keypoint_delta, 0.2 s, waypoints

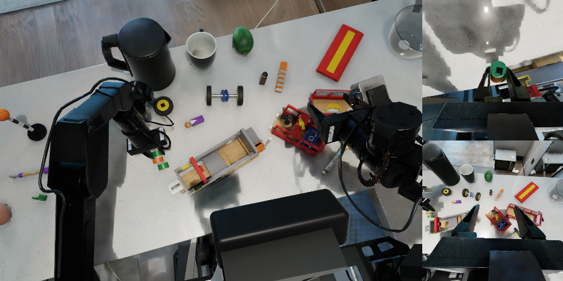R 237 527 220, -22 56 80, 97 1 26, 71. L -151 780 174, 25 93 -28, 95 -17 26, 30. Camera 816, 0 96 27, 100 0 0

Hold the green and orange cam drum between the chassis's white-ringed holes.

R500500500504500501496500499 L496510499472505491528494506
